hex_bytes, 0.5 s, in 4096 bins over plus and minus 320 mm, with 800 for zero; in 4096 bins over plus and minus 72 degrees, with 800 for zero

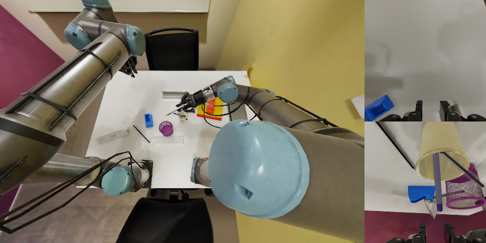R -20 601 311, -86 47 -21, 24 0 -97, 27. L -276 501 479, 0 100 0, 36 1 93, 26. Camera 764, 0 94 35, 100 0 0

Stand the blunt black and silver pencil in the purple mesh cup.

800800800800800800B308047F481580A7F27D6B56
